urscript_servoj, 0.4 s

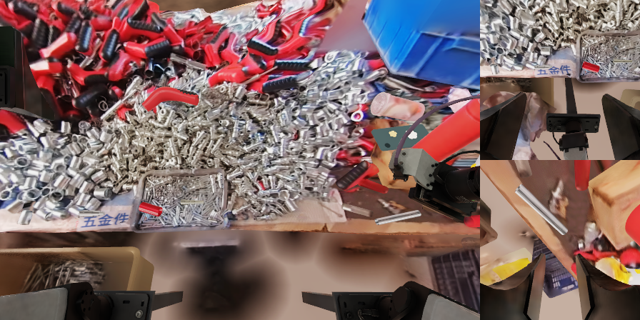R joints -25 73 51 -56 -10 -88, 218 -410 140, 26 6 -96, 87 -44 21, 35. L joints 12 87 111 -86 6 9, 282 347 353, 48 0 -88, 2 -100 1, 87. Camera 57 3 598, 49 1 -87, 0 -100 -1
servoj([-0.4396, 1.2678, 0.8873, -0.9710, -0.1668, -1.5438]) # right
rq_move(152) # right
servoj([0.2058, 1.5103, 1.9361, -1.5086, 0.1052, 0.1620]) # left
rq_move(0) # left

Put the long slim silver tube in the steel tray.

servoj([-0.4644, 1.3711, 0.7953, -0.8666, -0.1536, -1.8147]) # right
rq_move(156) # right
